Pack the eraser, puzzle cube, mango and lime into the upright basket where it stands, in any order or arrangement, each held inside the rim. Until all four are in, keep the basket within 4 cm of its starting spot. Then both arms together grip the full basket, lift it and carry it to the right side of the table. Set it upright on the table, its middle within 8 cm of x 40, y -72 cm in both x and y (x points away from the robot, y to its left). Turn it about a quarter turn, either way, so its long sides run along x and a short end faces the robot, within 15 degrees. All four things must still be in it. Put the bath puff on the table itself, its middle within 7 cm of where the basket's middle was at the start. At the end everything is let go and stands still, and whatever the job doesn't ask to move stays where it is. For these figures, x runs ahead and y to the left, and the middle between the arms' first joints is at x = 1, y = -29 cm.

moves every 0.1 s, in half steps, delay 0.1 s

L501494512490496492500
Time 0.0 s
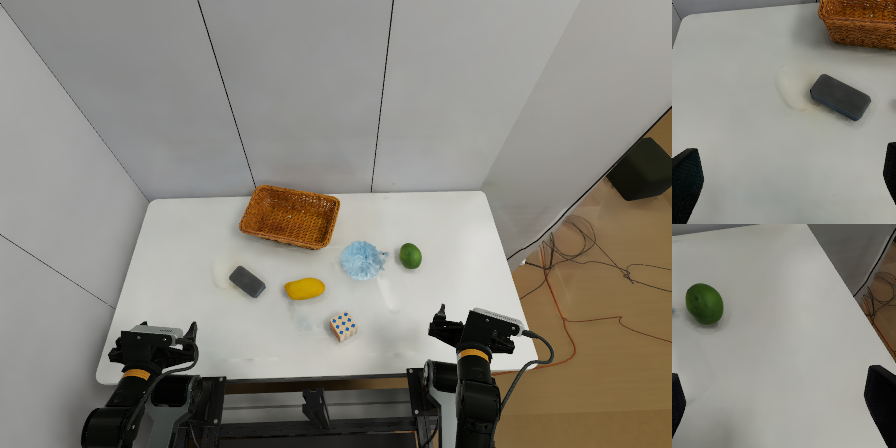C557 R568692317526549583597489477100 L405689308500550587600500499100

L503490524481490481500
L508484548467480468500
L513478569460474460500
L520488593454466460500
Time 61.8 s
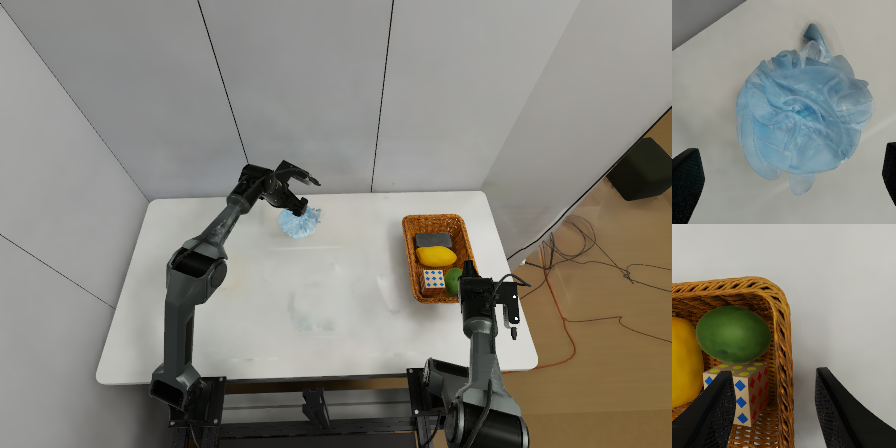C557 R582714336533589530507529405044 L459713408523591535588496452099

L500492498
L500494500
hold
hold
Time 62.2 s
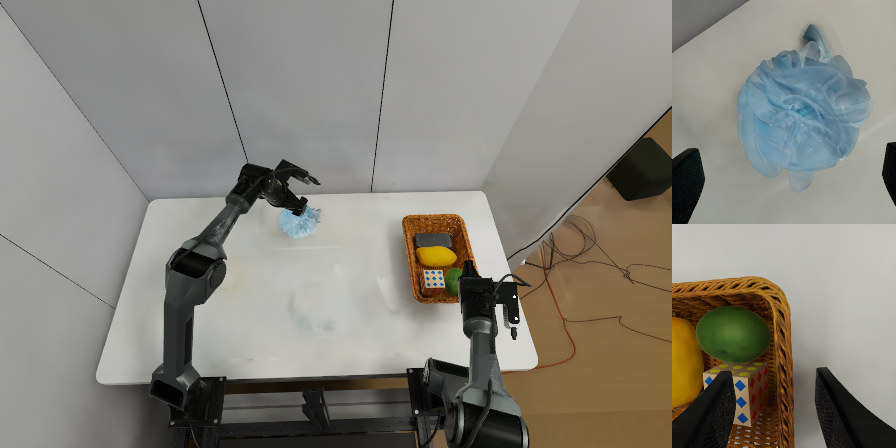C557 R582714336533589530507529405044 L459712408524590536588496453099

hold
hold
hold
hold
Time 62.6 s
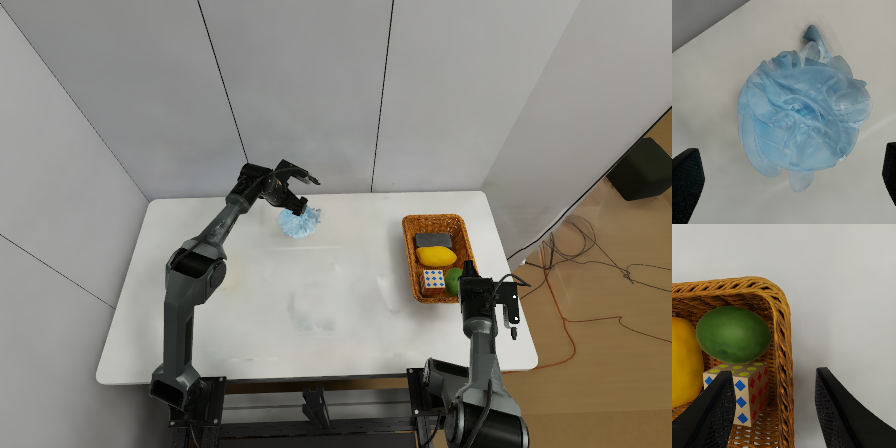C557 R582714336533589530507529405044 L459712408524590536588496453099

hold
hold
hold
hold
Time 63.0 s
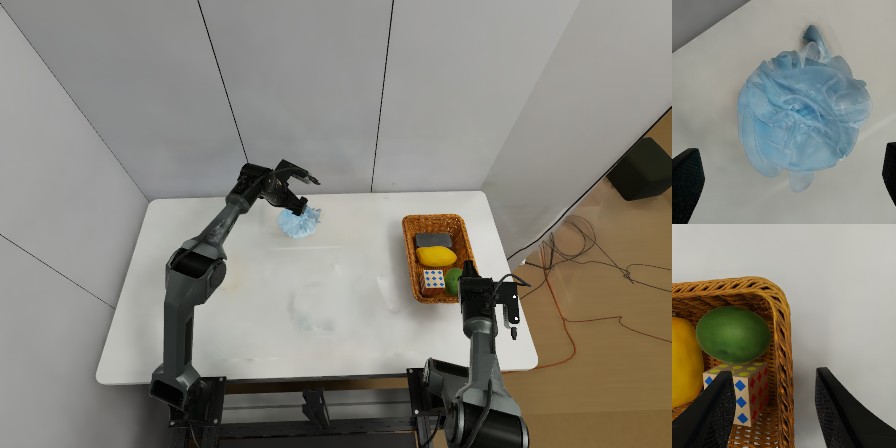C557 R582714336533589530507529405044 L459712408524590536588496453099

hold
hold
hold
hold
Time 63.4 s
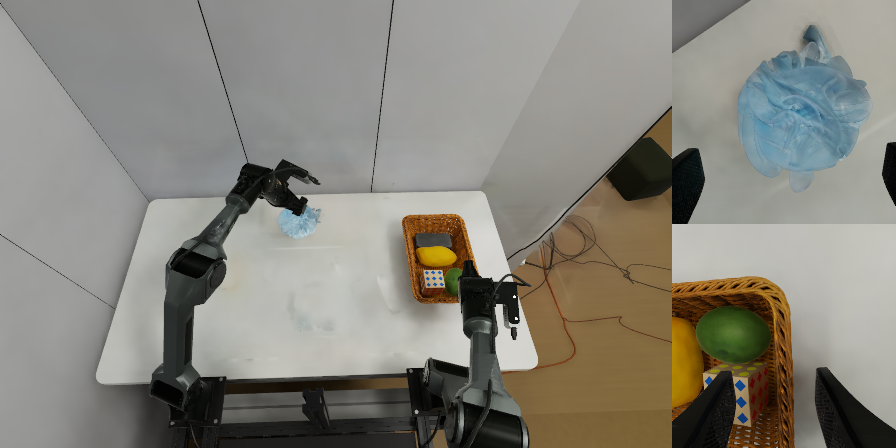C557 R582714336533589530507529405044 L459712408524590536588496453099

done
